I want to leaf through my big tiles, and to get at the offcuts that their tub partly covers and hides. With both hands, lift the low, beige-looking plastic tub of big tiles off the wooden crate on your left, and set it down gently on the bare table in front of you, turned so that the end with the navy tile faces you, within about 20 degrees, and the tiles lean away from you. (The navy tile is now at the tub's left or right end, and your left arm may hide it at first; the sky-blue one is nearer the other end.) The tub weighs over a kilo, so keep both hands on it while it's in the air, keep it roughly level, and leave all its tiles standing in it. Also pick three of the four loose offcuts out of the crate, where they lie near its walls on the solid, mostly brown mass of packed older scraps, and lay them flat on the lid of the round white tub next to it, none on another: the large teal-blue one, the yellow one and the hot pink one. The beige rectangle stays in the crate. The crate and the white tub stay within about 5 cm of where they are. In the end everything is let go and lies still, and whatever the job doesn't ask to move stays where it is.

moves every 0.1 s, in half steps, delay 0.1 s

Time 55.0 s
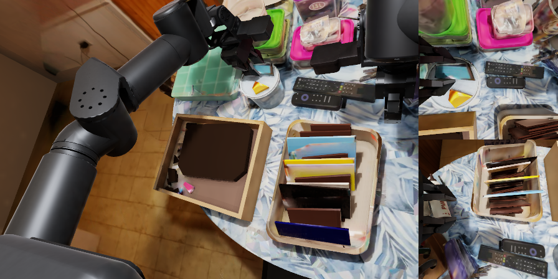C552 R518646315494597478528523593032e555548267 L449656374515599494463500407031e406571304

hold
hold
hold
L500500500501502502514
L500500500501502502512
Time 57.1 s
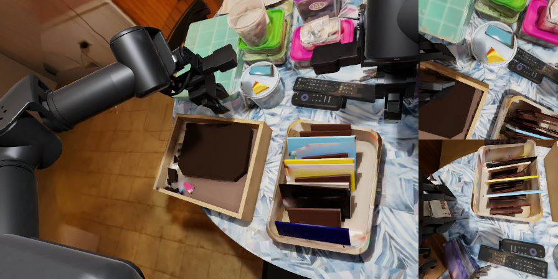C552 R518646315494597478528523593032e555548267 L424650348510599499508498400041e365559301

L457506445497476503500
L456506443497476503500e454528469
L455508448499478502500e454530467
L457508445498478501500
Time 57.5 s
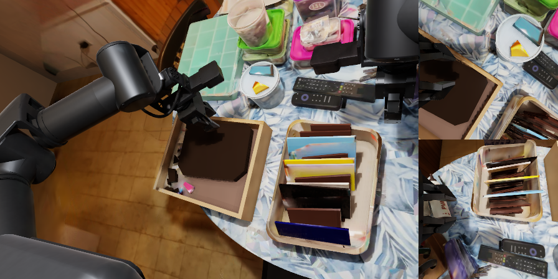C552 R518646315494597478528523593032e555548267 L415651338508600500524498403041e356562296

L454506444499476502500
L455506446499476502500
L455508446497476503500
L453508446497476503500e459498463
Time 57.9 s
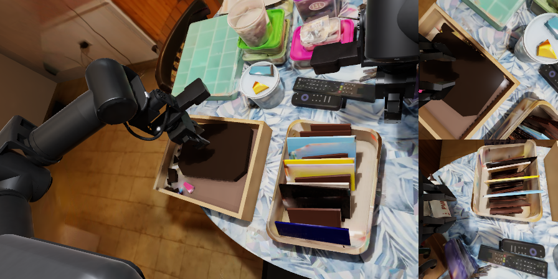C552 R518646315494597478528523593032e555548267 L404652326506600501542498409041e346566288

L453508446499476502500e459488463
L449508447499476504500
L448508445497476505500
L450510445497476503500
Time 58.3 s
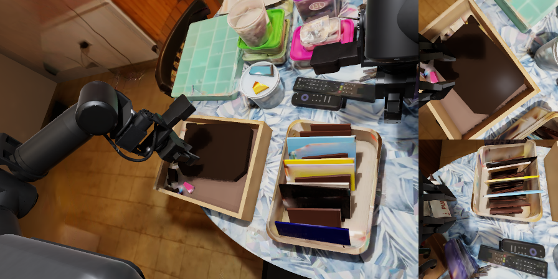C552 R518646315494597478528523593032e555548267 L394653316503600501558499419041e338565280

L453510448499478502500
L460510451499480502500
L468510459497484503500
L472508466497488503500
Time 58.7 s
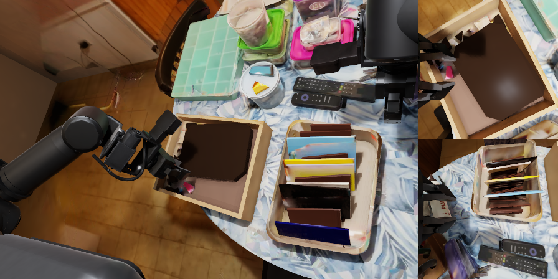C552 R518646315494597478528523593032e555548267 L386654307502600501570500429041e331563270

L478506473499490502500
L486512479498494501500
L492516484498496501500
L492516486
